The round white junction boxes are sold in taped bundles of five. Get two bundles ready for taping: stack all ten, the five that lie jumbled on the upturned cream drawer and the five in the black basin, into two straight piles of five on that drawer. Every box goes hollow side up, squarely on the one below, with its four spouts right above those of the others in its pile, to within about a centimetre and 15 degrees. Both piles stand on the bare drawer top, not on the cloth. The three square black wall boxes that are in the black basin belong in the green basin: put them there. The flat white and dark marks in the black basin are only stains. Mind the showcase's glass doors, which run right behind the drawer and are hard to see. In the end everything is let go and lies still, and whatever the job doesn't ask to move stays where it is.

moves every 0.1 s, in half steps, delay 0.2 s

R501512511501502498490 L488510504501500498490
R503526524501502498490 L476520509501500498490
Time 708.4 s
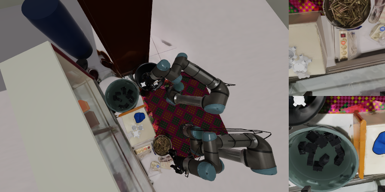C578 R495714321457589485530499405088 L542713174456589487529500404088

R505562554501508492490 L447548521502500494490
R506592584502512488490 L420574531503502490490
R509626613502520482500 L389602544505502485500
R512650637502526475500 L367624551507502479500
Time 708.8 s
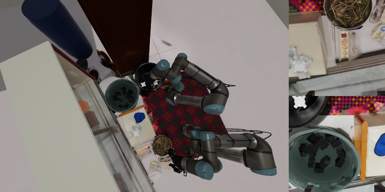C578 R496717323458590486529499404079 L539715175457589487529500404080

R514666650501532471500 L352638559509502473500
R515674659502536467500 L345646563512502470500
R517680661502538463500 L340650564512504468500
R519682662502540461500 L338650565513504466500
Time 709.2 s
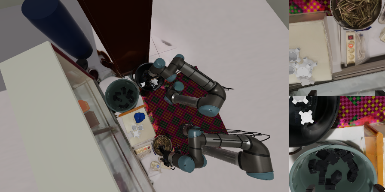C578 R497734338466593491519497402078 L524729180464593490529500404078

R519682662502540461500 L338652565513504466500
R519682662502540461500 L335652566514504465500
R519680662504538463500 L335652566513502466500
R519680660503536465500 L335652566511502466500
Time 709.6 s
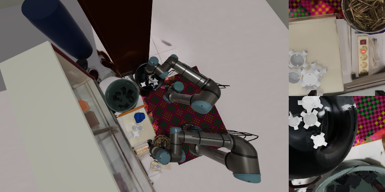C578 R498755358480598496503497400078 L505747188477597495527501404078

R518664645503530472500 L338650565511502468500
R517648630501526477500 L340648564509502471500
R513616601501518484500 L359634557508502475500
R511590577500514487500 L374620551508502482500
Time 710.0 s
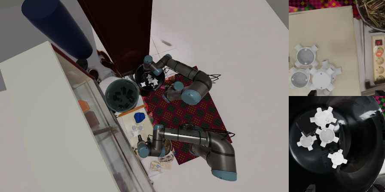C578 R500776377494600499487498401078 L485764196491600500526502404078

R507558551501508492500 L403594540507502485500
R505534531501504496500 L424574532505502491500
R503518516 L451548520502502494500
R502510507 L470530513
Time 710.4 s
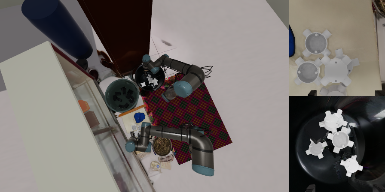C578 R501788387499600500481500402078 L469779202500600503526503403078

R501506504 L483516507
R501504503 L492508504
L495504503
hold
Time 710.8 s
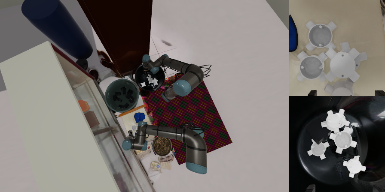C578 R501789389500600500480500402078 L465784203502600504525503403078

hold
hold
hold
hold
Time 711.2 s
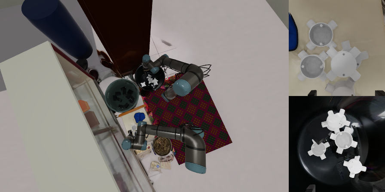C578 R502790389500600500480500402078 L464784204502600504525503403078

R508516496500498500500 L510510501
R515532492500494500500 L518522504
R536576487500482500500 L537546508
R553614479502468501500 L553562513
R575654470502452501500 L550580514
R592682465504438501500 L544594512
R589694466504436501500 L529588509
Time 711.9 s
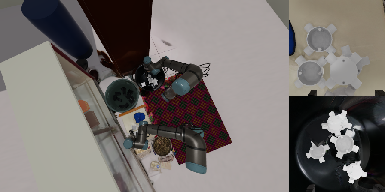C578 R505798388500600500487500401078 L468789205502600504525503403078

R580698467504438501500 L518582508
R558674477504454501500 L511568506
R537650483502468501500 L505554504
R520612490502482501500 L503544503
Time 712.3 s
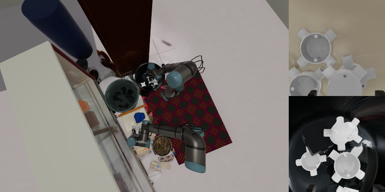C578 R515821384499600502512502401078 L472799206502600504525503403078

R510582495500490500500 L502538501
R505560497 L502530501
R503546499 L502526501
R500536500 L502518501
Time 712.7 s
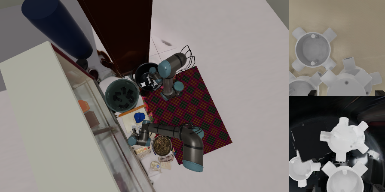C578 R519836383498600502523503403078 L472805206502600504525503403078

R500528500 L502512501
R500520500 L502508501502498501460
R498512499 L500506500502498501460
R498508499502500501460 L500504500502498501460
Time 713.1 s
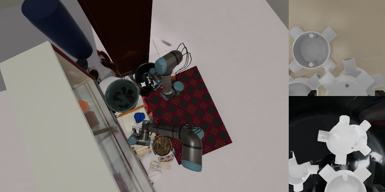C578 R519841383499600502523502403078 L472807206502600504525503403078

R498506499502500501460
R498504499500500500460 L501502498500500500460
L500500500500500500460
R500502500500500500460 L500500500500500500460
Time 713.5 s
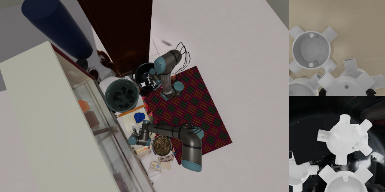C578 R519842383498600503523503403072 L472808207501600505526504403053

R500500500500500500460 L500500500500500500460
R500500500500500500460 L500500500500500500460
R500500500500500500460
hold
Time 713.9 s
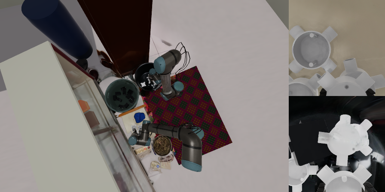C578 R519842382498600502523503403052 L472808207501600505526504403052

hold
R500484500 L501484498
R500466500 L501468498
R502426494 L504430493
R501390490 L505394491
R500362454 L536368474
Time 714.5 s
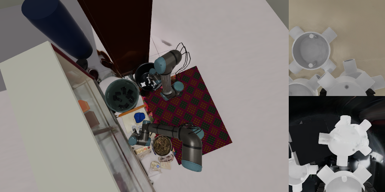C578 R519841382499600502523503403052 L473807206502600505526504404052

R500348418 L567352457
R497352373 L608356434
R497364337501498498490 L640366420
R497382310 L665388407
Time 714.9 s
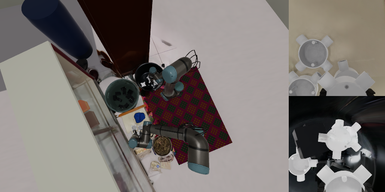C578 R518826378499600502523503403052 L476793204501600505526504404052

R498398293 L680408399
R497414282 L690424394
R499424277502498501490 L695436391
R496430274 L695438391
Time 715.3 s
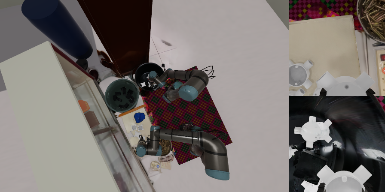C578 R517811356499600502524503403052 L494779193501600505526504404052

R497436272 L693436393
R497442270502498501490 L672438405
R496446267 L654440416
R496450267503496499490 L620452436
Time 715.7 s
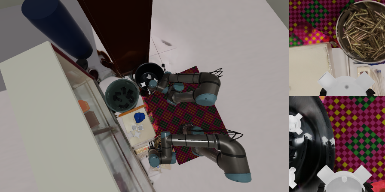C578 R517803329499600503525503403052 L517771180501600505526504404052

R497452265 L592462450
R497456265 L561474467
R497460263 L536484480
R495464263 L520490490
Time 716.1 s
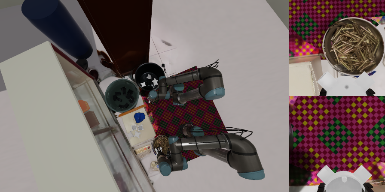C578 R516796302500600504526504403052 L533765171501600505526504404052

R496466261500498500490 L510494495
R496472261 L505496497
R497476259501496498490 L503496499
R497482259
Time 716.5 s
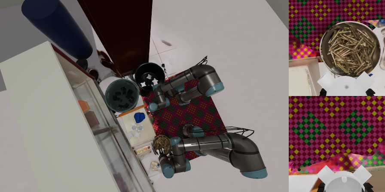C578 R515792273500600504527504404052 L536764169501600505526504404052

R497488259
R497500259
R496512261
R497536278
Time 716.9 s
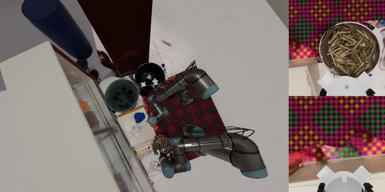C578 R514790245500600505528504404052 L537764169501600505526504403052

R498558295500498500490
R498584344
R499602386
R500596429
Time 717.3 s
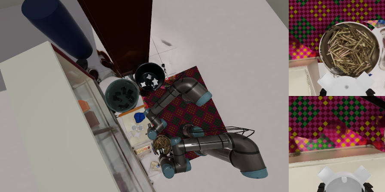C578 R513793218501600505528505404052 L537764169501600505526504403052

R500584460
R501558479
R501534490
R501518496
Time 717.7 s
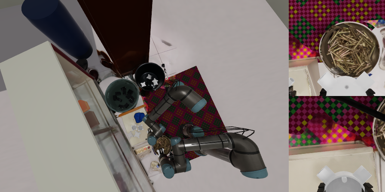C578 R513805207500600505529505404052 L537763169501600505526504403052

R502510501
R502504501
hold
hold
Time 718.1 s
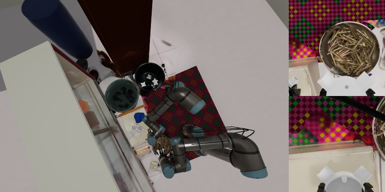C578 R513808206500600505529505404052 L536763169501600505526504403052

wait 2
R500504500503500499490
R500512500503500497490
R502516501
R500520500
R500518500
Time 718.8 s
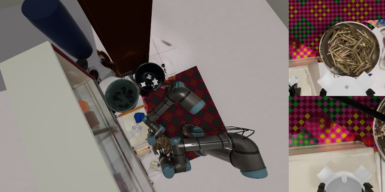C578 R513809207501600506529505404052 L536764169501600505526504403052

R500516500
R498512499501500498524
R500510500503500499524
R500508500503500499524
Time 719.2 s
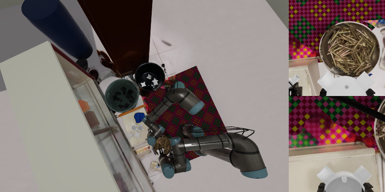C578 R514811207502600506529505404052 L536764169501600505526504403052

R498504499500500500525
R497484497500500500523
R497466497500500500506
R494430498495500496500
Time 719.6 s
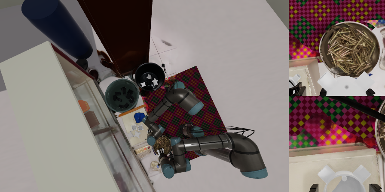C578 R514812207503600507529506404073 L536764169501600505526504403052

R491396501488500492500
R475372532465500478500 L493498516501502504490
R461358561445498463500 L485498533502506507490
R447364590422498449500 L462494578509514524490
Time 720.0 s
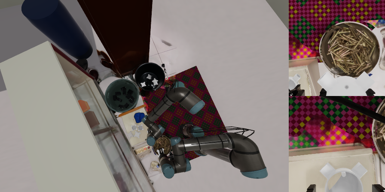C578 R513806207504600505529503404076 L536764169501600505526504403052

R440376613409498439500 L442492618515522537490
R435392622398498433500 L420488661525536559490
R431406627392500431500 L406486690533546574490
R430418624392502431500 L401484705539554586490
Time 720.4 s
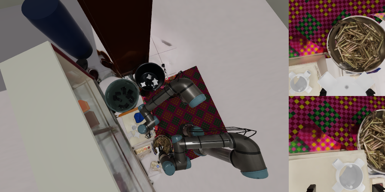C578 R508790216525594478527472408076 L533763177494599508520509403052

R428428624393504434500 L402480710543560594490
R429440620399504435500 L409478702542560596490
R429446616404506439500 L416478691541558593490
R429450616407506442500 L424478679538554588490
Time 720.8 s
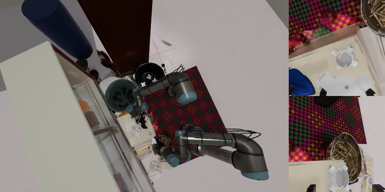C578 R501781231551565444513429430076 L520762200465590527494526404052

R429452616411506444500 L429480672536552583490
R427450621413504444500 L432480669533550578490
R425446627416504443500 L431482671533548574490
R430442622424502450500 L434484664529542566490
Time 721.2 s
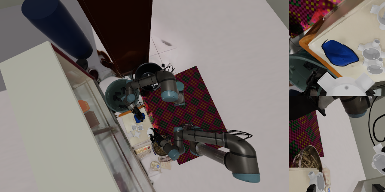C578 R493776245562524425491408462076 L509760223444565551461533414052

R437438616433502455500 L438486658525536559490
R461440580446502466500 L449488631519528544490
R483442545458502474500 L459492606515520532490
R504454512474502483500 L473494571510514520490
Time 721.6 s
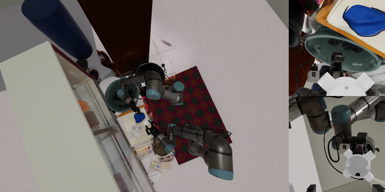C578 R485769260563486423470405493076 L501758242439541568438529427052

R516464489485500489500 L484498543506508513490
R516476484491500495500 L490498524504504508490
R513486485 L494498513
R509492490 L498498508
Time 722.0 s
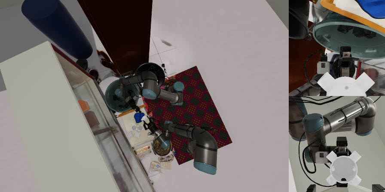C578 R485763263560471426462408505076 L497757252440532574430525433052

R506494496 L499498504
R503496497 L497500501
R503496499
hold
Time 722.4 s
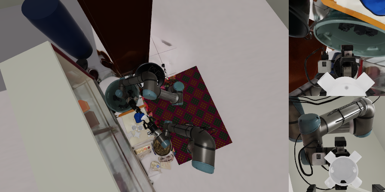C578 R486762262560469426461408507076 L496757253440530574430524433052

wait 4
R513494494
R528484486
R549474467499500502500
R566466452
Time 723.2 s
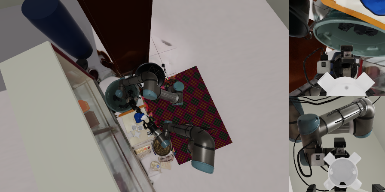C578 R487762261560469426461408507076 L496757253440530574430524433052

R566466446
R562470445
R547478454
R535484465
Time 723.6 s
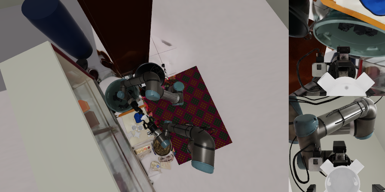C578 R493758256560469427462408507076 L496757253440530574430524433052

R520490477
R513494487
R507496492499502502460
R504498495499502502460
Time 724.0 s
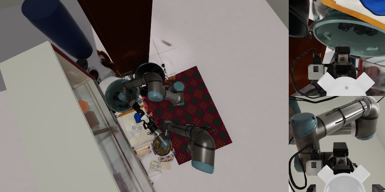C578 R498756252561469427462408507076 L496757253440530574430524433052

R503498497499500502460
hold
R501500498500500500460
R501500498500500500460
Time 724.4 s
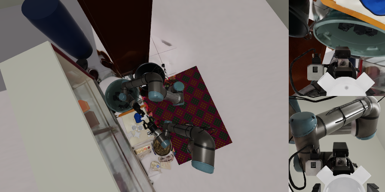C578 R498755251560470426463408508058 L496757253440530574430524433052

R501500498500500500460
R501500498500500500460 L502500501498500499525
L503500499499500497525
L503500499499500497525
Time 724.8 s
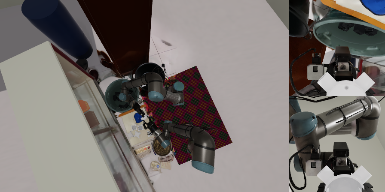C578 R498755251560470426463408508052 L496757253440530574430524433052

L503500499500500500525
R489506513 L511496487500500500524
R478512529 L521490475500500500509
R458522537507500504490 L545478441496498499500
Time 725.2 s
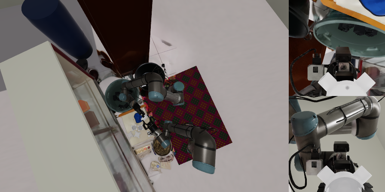C578 R499755251560470426463407508052 L497757253440531574430524433072

R442534542512500508490 L565470412493494496500
R433548499530502518490 L580478377478486489500
R428560457545502529490 L589488350464480480500
R436564414562504541490 L586504341454480474500
